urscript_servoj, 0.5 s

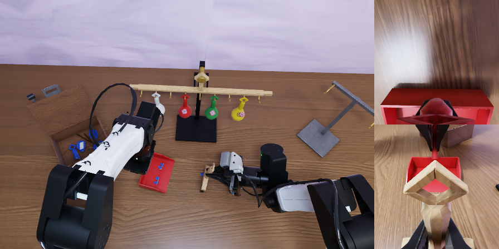R joints 13 113 36 42 -61 -31, 321 -19 83, 18 95 -27, 98 -19 -1, 14. L joints -14 114 77 -54 -7 -90, 354 190 56, 2 11 -99, 97 -23 0, 14. Camera 66 59 849, 47 -1 -88, 1 -100 2
servoj([0.2309, 1.9657, 0.6358, 0.7293, -1.0644, -0.5330]) # right
rq_move(218) # right
servoj([-0.2428, 1.9963, 1.3517, -0.9409, -0.1219, -1.5658]) # left
rq_move(219) # left

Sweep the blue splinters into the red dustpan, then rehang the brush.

servoj([0.3729, 2.0270, 0.7016, 0.8495, -0.9009, -0.3774]) # right
rq_move(255) # right
servoj([-0.2436, 2.0067, 1.3537, -0.9433, -0.1224, -1.5670]) # left
rq_move(255) # left
